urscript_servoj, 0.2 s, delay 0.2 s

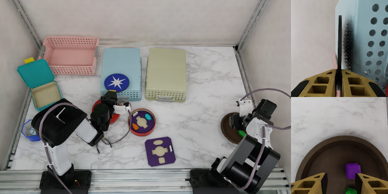R joints -37 70 33 -26 -15 -37, 241 -441 68, 50 -8 -86, 0 -100 10, 35. L joints -35 106 22 75 -24 86, 367 124 109, 97 -20 -15, -15 2 -99, 4. Camera -170 -2 969, 51 -2 -86, -1 -100 1
servoj([-0.6428, 1.2231, 0.5812, -0.4535, -0.2576, -0.6421]) # right
rq_move(159) # right
servoj([-0.6131, 1.8561, 0.3755, 1.3155, -0.4272, 1.5000]) # left
rq_move(244) # left

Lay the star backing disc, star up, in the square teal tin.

rq_move(162) # right
servoj([-0.5887, 1.5906, 0.3699, 1.0536, -0.4277, 1.5004]) # left
rq_move(255) # left
